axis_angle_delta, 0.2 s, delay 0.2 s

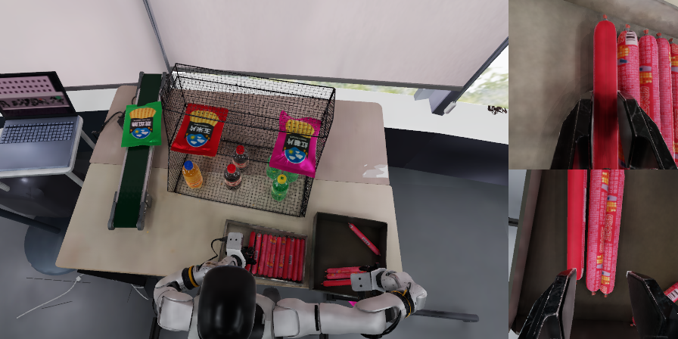R 139 -392 75, 22 23 -95, 96 13 25, 36. L 218 -28 19, 56 -40 -73, -10 -90 42, 15. Camera -10 -43 1113, 44 1 -90, 5 -100 1

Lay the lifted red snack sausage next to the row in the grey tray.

right position: -0.9 -0.7 -0.1; rotation: -0.62 0.64 -0.45 2.2; gripper: 3.6
left position: 0.0 0.1 -0.1; rotation: 0.84 0.52 0.17 0.5; gripper: 0.8
